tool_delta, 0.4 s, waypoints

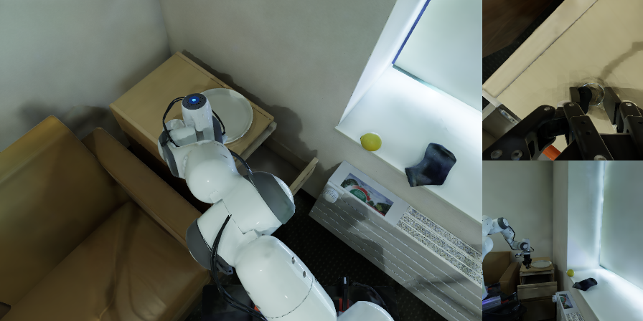R -131 1119 577, 0 100 0, -11 0 99, 30. Camera 1330, 0 89 45, 100 0 0

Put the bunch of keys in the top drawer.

R487499447499500496470
